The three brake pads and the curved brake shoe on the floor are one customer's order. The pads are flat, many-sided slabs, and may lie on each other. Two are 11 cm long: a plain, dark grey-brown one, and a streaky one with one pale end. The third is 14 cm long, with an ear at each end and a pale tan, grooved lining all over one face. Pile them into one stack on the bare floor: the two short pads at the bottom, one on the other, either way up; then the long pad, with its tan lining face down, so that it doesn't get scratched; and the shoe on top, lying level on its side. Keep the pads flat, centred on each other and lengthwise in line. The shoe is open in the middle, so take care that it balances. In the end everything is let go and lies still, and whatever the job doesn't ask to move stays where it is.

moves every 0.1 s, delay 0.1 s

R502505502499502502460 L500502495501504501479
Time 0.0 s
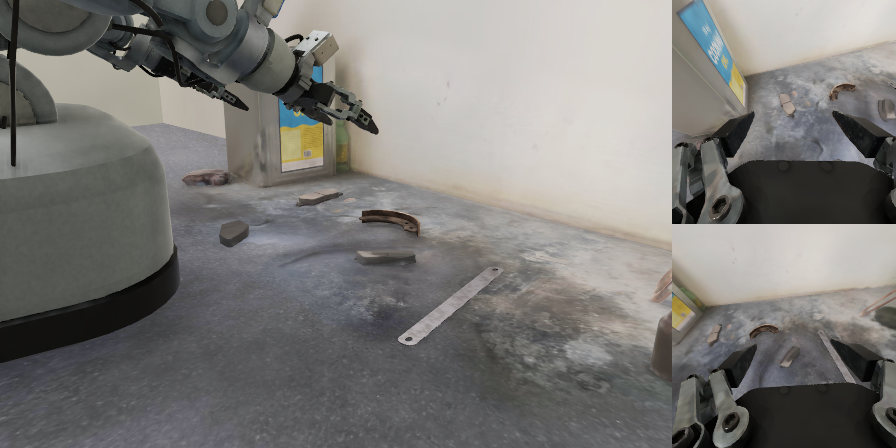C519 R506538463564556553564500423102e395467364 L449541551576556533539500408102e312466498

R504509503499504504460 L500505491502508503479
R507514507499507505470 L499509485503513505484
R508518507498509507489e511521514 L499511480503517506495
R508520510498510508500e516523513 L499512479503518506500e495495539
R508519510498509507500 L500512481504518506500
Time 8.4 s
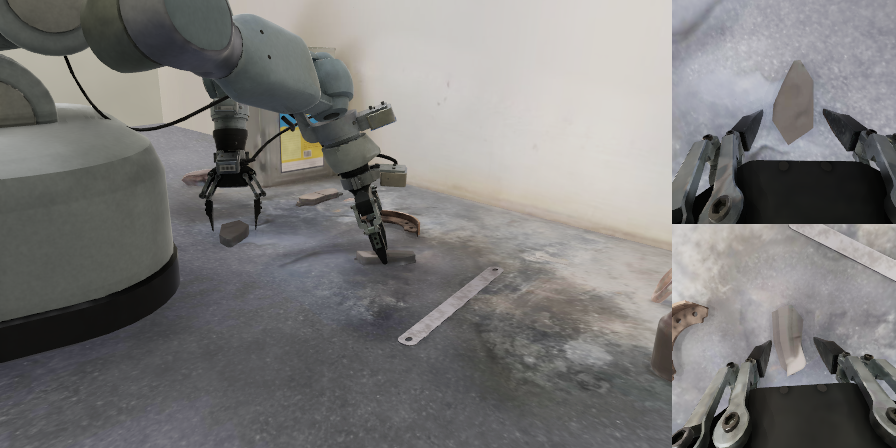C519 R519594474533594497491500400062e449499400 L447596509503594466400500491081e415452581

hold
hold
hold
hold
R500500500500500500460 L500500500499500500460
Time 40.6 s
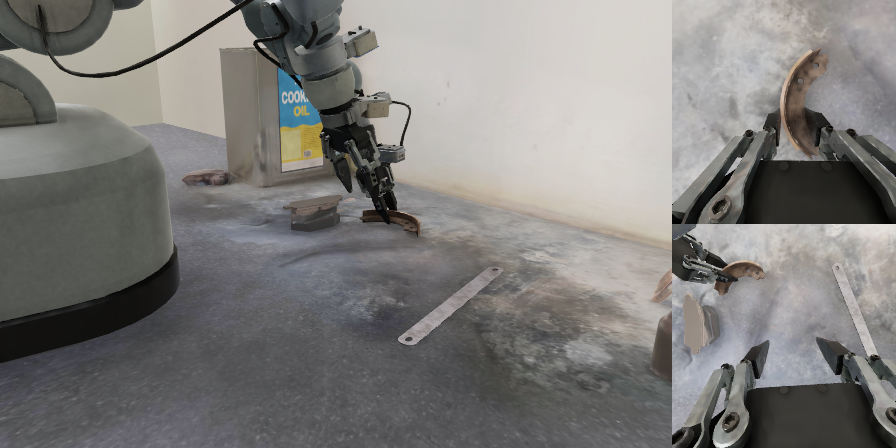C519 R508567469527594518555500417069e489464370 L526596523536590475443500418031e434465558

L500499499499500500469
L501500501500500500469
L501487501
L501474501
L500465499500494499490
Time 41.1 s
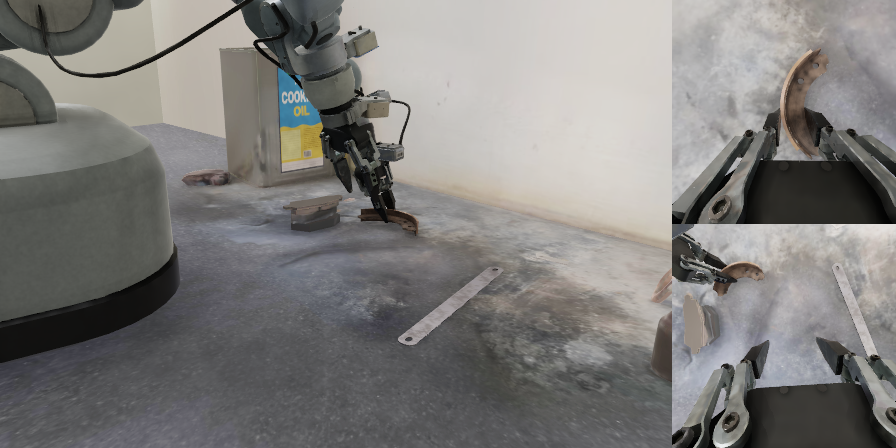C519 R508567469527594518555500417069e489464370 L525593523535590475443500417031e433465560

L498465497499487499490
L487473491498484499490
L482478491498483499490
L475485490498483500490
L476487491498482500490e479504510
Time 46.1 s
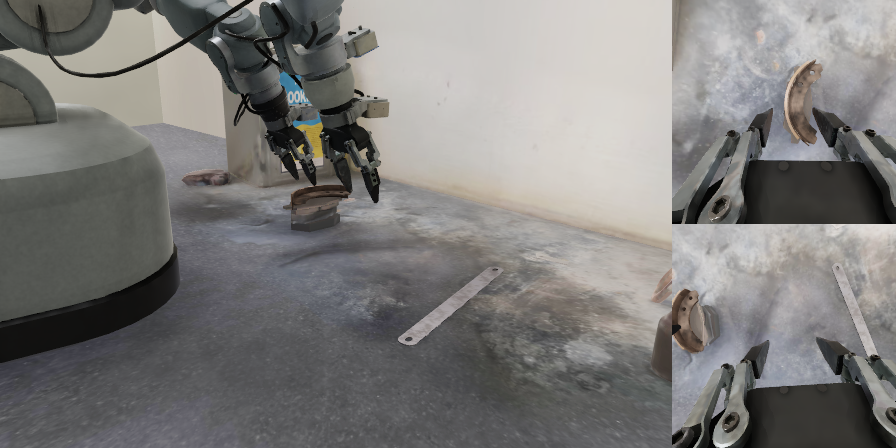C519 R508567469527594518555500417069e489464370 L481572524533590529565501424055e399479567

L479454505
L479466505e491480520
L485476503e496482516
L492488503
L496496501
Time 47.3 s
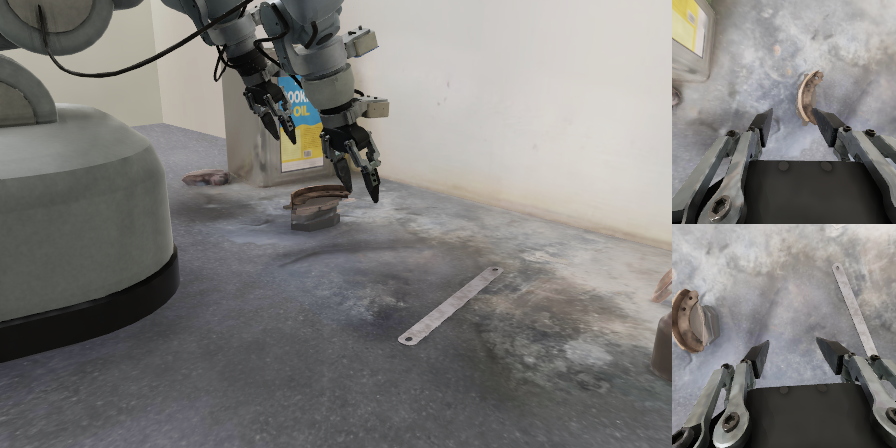C519 R508567469527594518555500417069e489464370 L472555527534590528564500423055e394470576

hold
hold
hold
hold
hold
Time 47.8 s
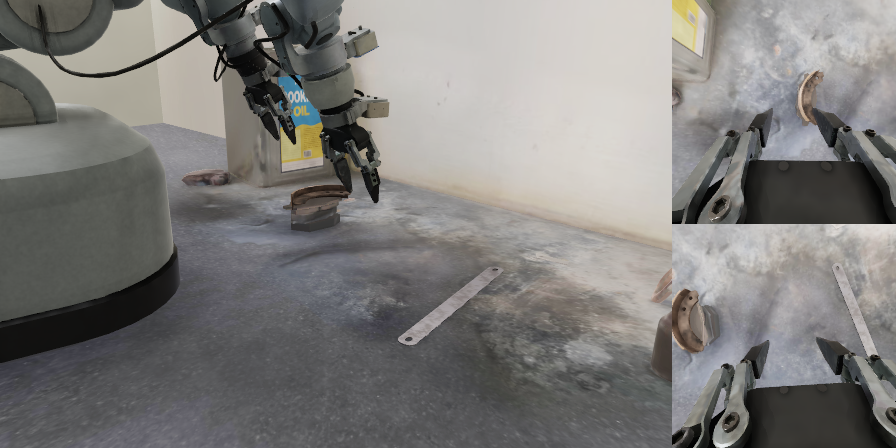C519 R508567469527594518555500417069e489464370 L472555527534590528564500423055e393470576

hold
hold
hold
hold
hold
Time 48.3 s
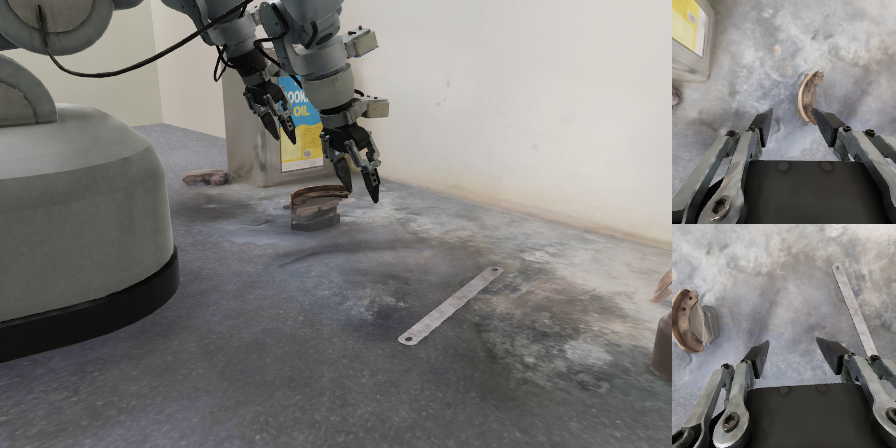C519 R508567469527594518555500417069e489464370 L472555527534590528564500423055e393470576

done
